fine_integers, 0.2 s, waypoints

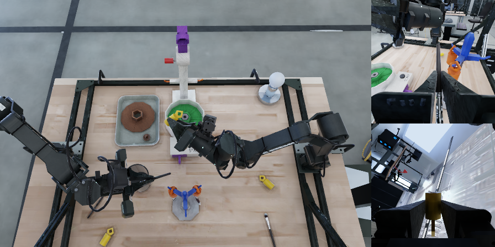R 46 51 307, 60 79 15, -53 25 81, 22. L -115 116 244, 21 -93 -30, -98 -21 -2, 6. Camera -294 4 1020, 42 1 -91, 0 -100 -1
4584,5078,30664,316,16159,15143,2177,-11531,11587,24444,16024,-13128,12047,640

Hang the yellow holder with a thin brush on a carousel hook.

4558,5086,30652,311,16164,15136,0,-1995,12133,26103,17292,-10970,14909,0
